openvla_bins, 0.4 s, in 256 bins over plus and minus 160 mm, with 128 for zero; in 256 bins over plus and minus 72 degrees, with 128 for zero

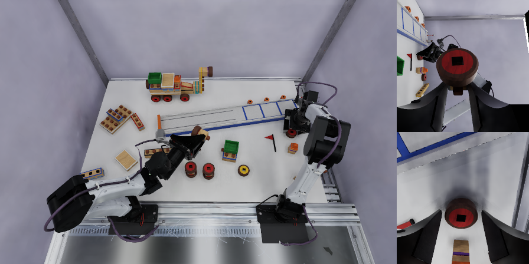R 465 -5 1086, 9 20 98, 99 12 -11, 64. L 10 24 815, 57 -74 36, -6 -47 -88, 31. Camera 960, -2 -51 -86

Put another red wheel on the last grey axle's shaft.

129 128 128 128 128 128 184 128 128 128 128 128 128 0
